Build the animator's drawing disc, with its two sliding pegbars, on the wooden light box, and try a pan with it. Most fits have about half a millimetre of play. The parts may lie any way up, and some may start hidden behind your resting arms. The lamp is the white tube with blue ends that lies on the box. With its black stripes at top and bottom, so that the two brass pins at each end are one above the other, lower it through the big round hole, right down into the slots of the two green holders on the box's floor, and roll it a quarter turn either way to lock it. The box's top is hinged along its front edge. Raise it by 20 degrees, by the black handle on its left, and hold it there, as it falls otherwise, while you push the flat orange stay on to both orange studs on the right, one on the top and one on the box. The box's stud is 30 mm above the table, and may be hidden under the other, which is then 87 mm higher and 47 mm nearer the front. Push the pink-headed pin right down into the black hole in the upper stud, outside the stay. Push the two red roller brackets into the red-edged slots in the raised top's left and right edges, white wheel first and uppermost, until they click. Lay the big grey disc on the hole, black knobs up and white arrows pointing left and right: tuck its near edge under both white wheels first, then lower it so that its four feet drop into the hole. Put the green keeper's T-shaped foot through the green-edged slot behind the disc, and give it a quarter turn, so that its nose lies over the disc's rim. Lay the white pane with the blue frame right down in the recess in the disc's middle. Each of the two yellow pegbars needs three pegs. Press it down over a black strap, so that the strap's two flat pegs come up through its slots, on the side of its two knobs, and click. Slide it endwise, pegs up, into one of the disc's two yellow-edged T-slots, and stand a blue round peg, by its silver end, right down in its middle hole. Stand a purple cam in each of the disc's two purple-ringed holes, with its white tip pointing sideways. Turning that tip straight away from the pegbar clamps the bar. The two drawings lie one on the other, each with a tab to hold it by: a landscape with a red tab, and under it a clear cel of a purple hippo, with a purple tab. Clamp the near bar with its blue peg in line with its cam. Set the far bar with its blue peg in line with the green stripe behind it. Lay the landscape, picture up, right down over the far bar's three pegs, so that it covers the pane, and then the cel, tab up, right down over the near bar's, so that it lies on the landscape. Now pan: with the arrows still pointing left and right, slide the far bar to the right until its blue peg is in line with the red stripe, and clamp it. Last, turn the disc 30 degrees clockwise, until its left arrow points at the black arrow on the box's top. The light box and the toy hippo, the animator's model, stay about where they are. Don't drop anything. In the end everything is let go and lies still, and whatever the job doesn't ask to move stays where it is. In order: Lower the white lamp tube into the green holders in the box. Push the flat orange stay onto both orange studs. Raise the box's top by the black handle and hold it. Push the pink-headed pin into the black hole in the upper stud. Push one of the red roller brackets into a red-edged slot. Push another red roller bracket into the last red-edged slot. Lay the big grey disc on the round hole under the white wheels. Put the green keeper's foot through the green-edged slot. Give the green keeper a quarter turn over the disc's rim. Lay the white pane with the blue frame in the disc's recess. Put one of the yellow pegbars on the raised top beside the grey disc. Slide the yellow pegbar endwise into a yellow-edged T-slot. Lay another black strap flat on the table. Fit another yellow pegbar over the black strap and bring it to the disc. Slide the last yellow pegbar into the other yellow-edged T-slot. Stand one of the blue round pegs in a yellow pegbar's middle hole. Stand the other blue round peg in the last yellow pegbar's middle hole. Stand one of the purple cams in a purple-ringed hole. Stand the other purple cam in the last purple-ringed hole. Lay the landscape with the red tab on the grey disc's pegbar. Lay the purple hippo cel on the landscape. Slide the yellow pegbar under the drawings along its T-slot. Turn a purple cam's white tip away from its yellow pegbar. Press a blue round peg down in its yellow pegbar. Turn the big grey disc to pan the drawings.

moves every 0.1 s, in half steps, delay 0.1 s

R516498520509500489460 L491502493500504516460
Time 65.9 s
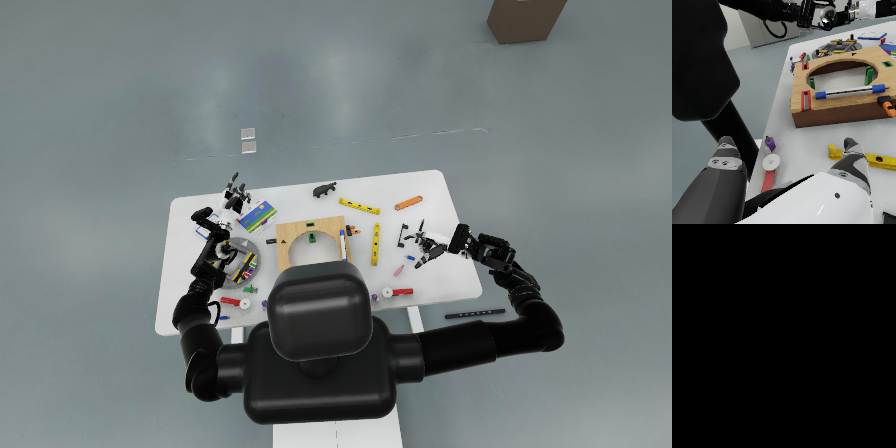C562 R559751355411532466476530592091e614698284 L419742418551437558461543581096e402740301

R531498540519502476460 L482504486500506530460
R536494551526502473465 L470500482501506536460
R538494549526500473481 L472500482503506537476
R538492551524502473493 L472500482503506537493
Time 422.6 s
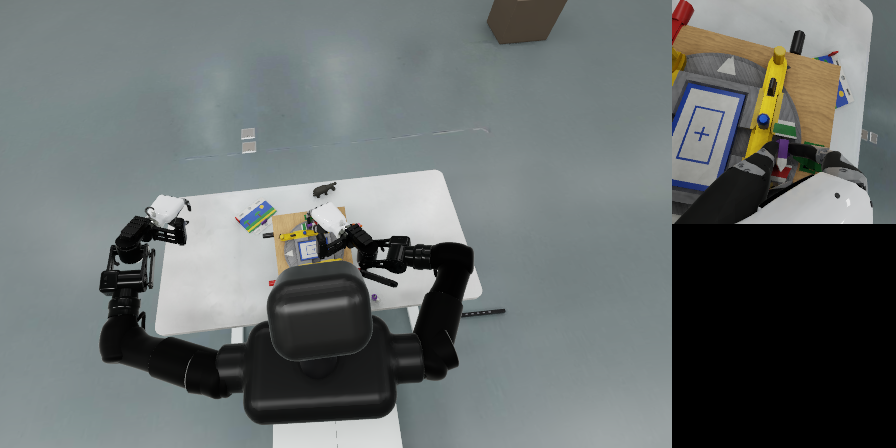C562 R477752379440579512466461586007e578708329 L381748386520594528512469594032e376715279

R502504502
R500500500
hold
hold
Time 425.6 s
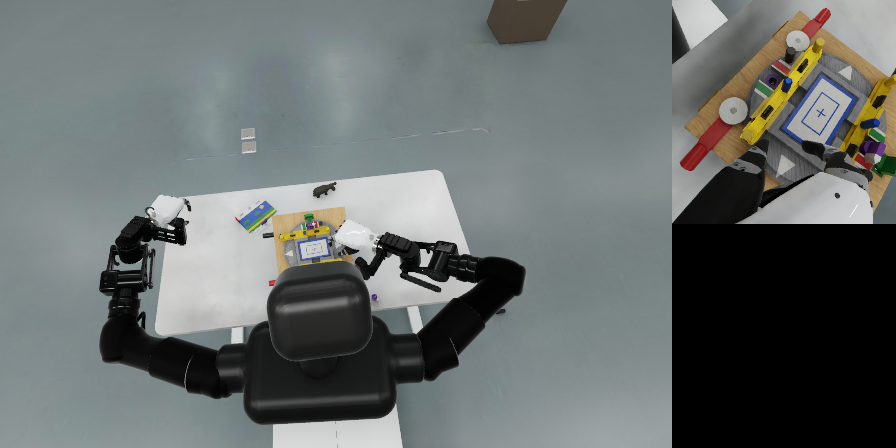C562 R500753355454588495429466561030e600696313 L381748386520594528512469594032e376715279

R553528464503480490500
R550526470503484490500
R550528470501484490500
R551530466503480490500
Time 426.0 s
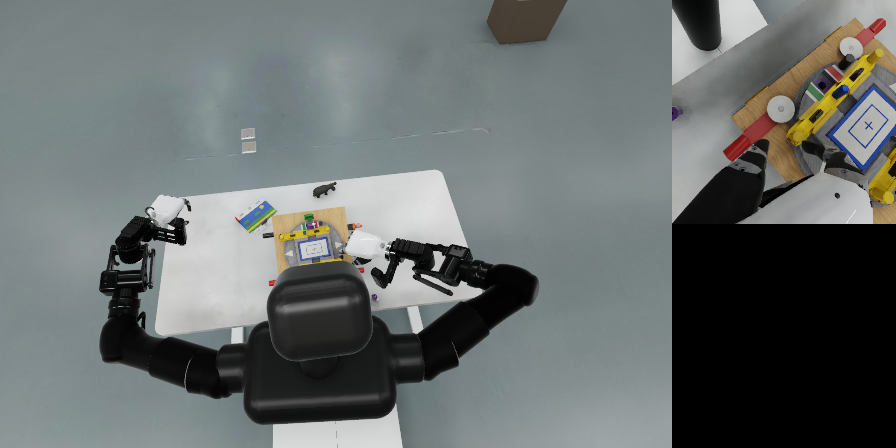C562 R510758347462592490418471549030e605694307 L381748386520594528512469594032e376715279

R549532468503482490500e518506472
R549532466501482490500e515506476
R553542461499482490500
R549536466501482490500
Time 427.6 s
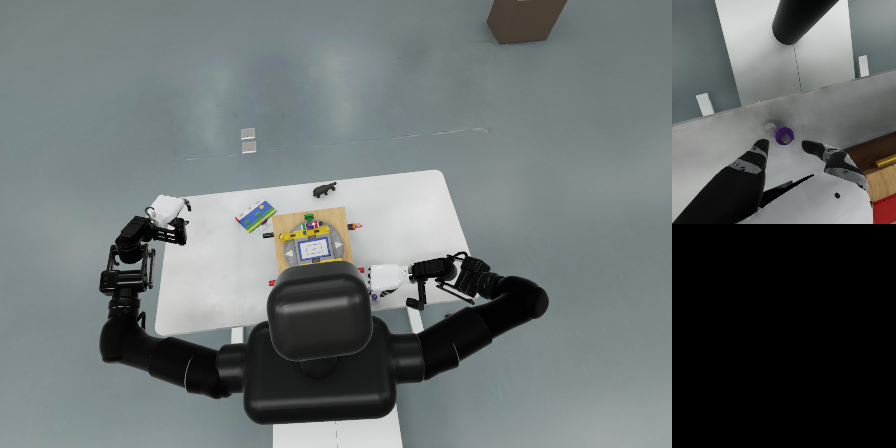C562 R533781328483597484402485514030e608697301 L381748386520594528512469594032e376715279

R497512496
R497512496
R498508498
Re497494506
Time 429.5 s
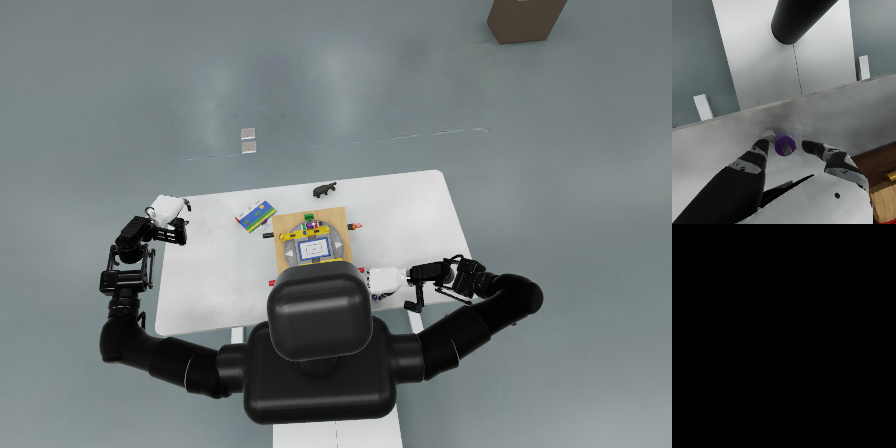C562 R532785328482597484402484514030e607699303 L381748386520594528512469594032e376715279

R500500500
R500500500500500500500
hold
hold
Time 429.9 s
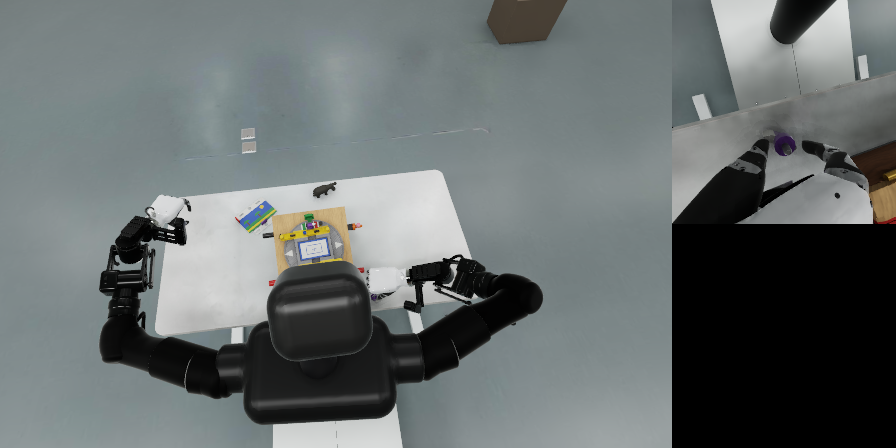C562 R532785328482597484402484514030e607699303 L381748386520594528512469594032e376715279

hold
R502496500500500500509
R504488502500500500509
R504482502500500500506
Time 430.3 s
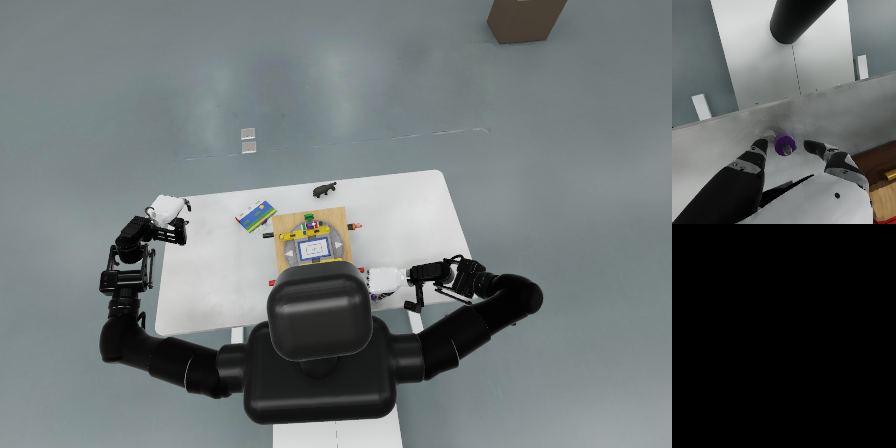C562 R532785328482597484402484514035e607699303 L381748386520594528512469594031e376715279

R503482504
R501488504
R502496502
R500498500
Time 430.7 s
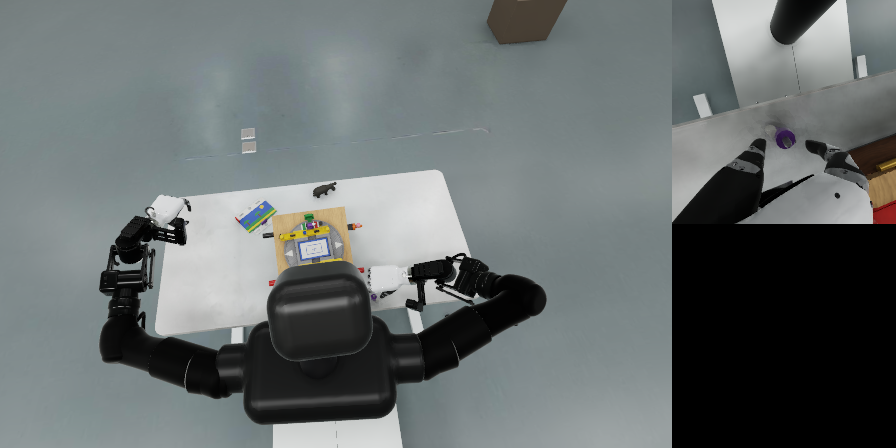C562 R532782328482597484402484514036e608697302 L381748386520594528512469594031e376715279

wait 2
R500504500
R498508498
R498510498
R498510498
R498512498500500498500
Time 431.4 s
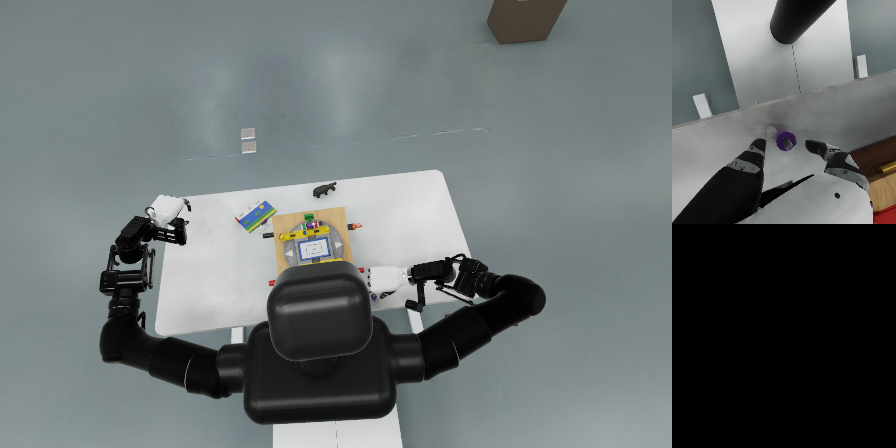C562 R532783328482597484402484514037e608698302 L381748386520594528512469594031e376715279

R499512496
R499510494
R499512496
R498510498
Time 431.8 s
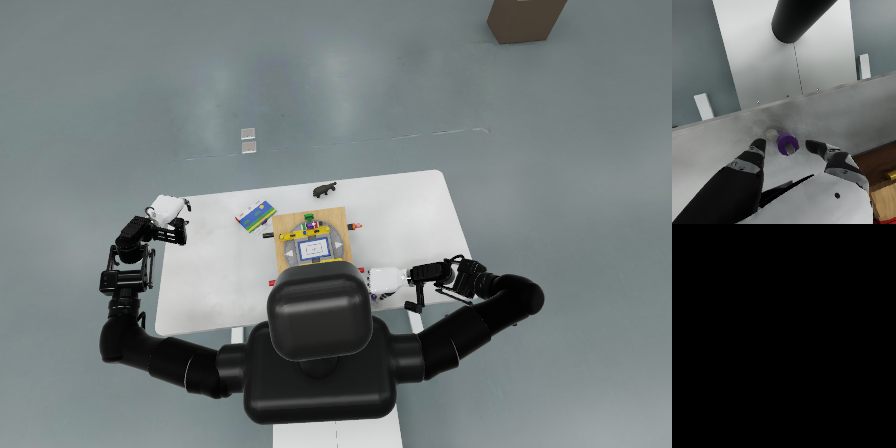C562 R532785327483597485402485514037e608699303 L381748386520594528512469594031e376715279

R498506498
hold
hold
hold
R500502498500500498461
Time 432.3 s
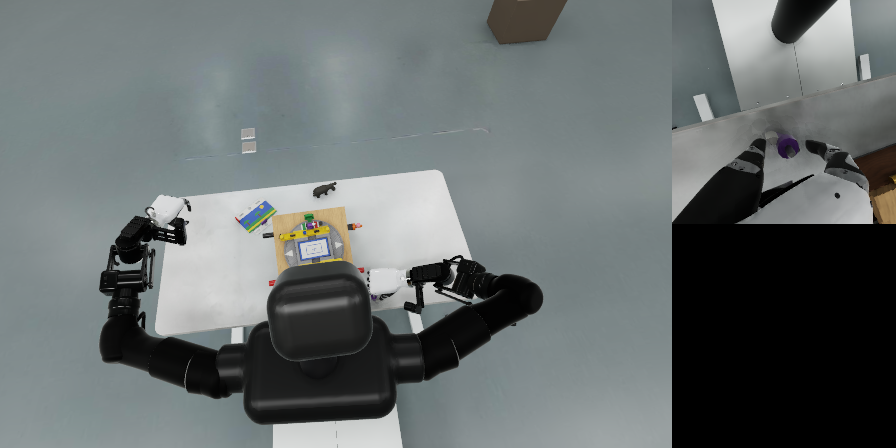C562 R532786327483597485402485514037e607699303 L381748386520594528512469594031e376715279

R500502500500500498461
R500500500498498500487
R500500500500500500487
R498498502502500500487
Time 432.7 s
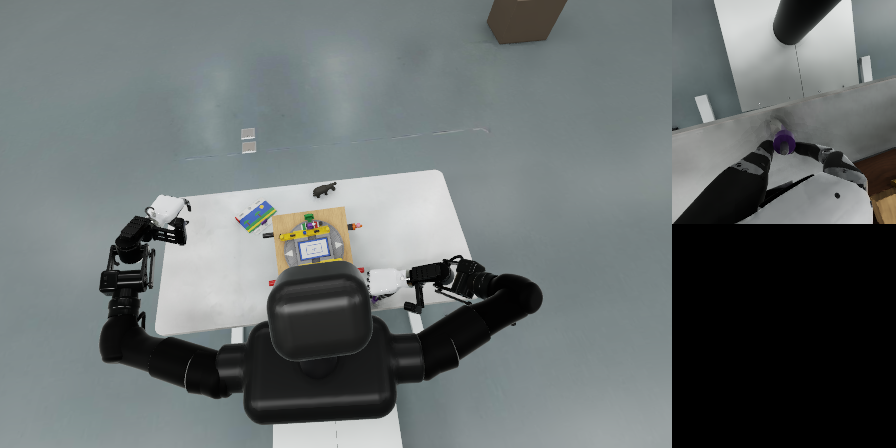C562 R532786327483597484402485514016e607699303 L381748386520594528512469594031e376715279

R500484498
R502470500
R501462504
R501462504
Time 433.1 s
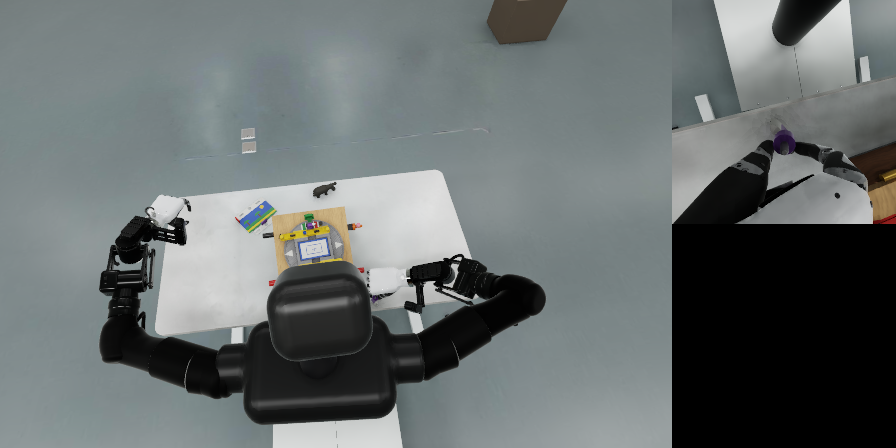C562 R532783327483597484402485514016e608697302 L381748386520594528512469594031e376715279

R501476504
R501492504
hold
hold
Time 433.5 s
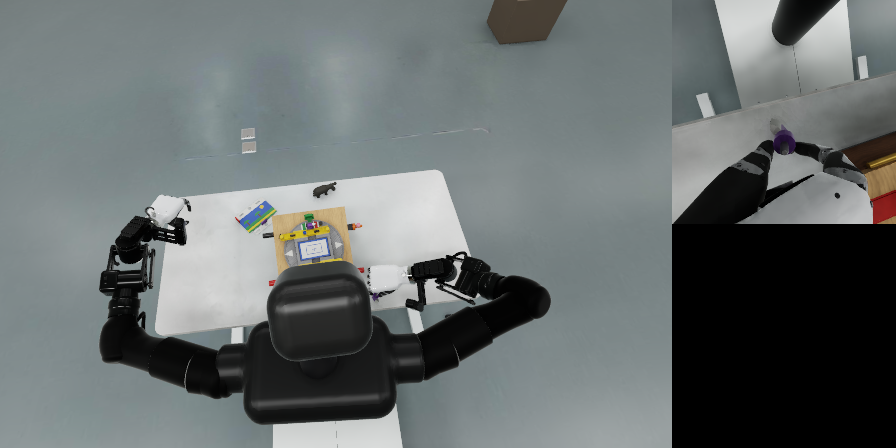C562 R532779327483597485402485514016e609695300 L381748386520594528512469594031e376715279

R493480507496508503490
R486462514491514507490
R479458523488520513490
R476464529484526516490
R476470529482526516490
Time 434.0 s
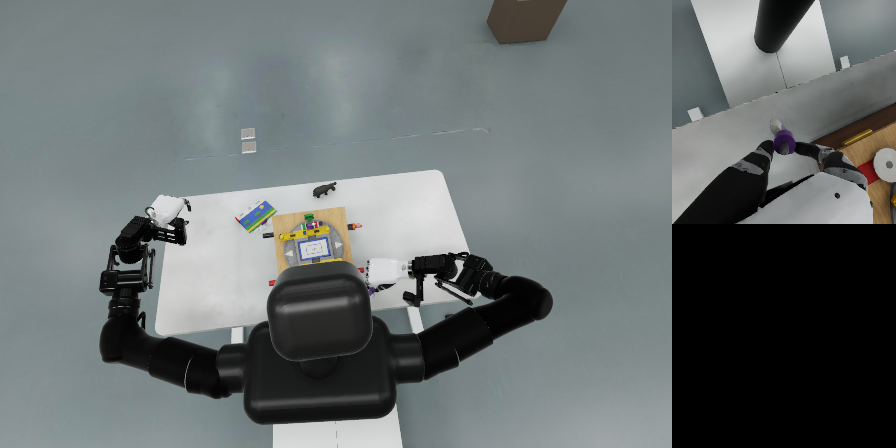C562 R528772331474594479406479527016e609694299 L381748386520594528512469594031e376715279

R476474529482526516490
R474474527482524518490
R475474525481524520490
R477476525479522520490
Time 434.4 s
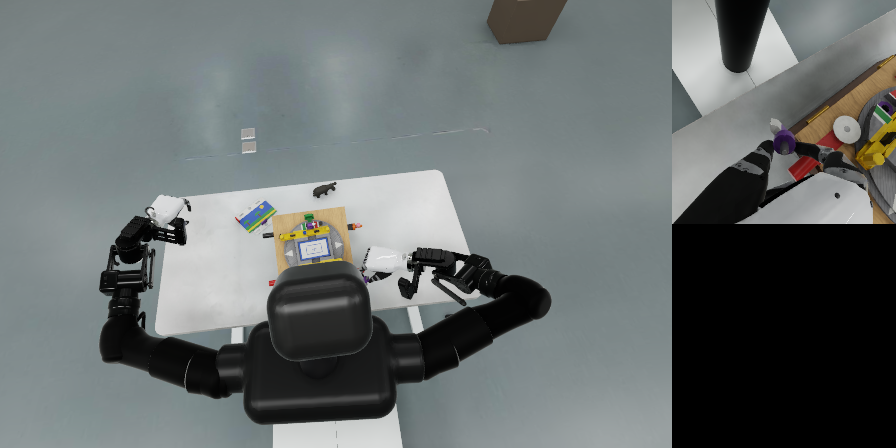C562 R523765337457586474416473547016e609695300 L381748386520594528512469594031e376715279

R477476523479522520490
R475476523479520521490
R475478521477518521490
R475478523477518521490
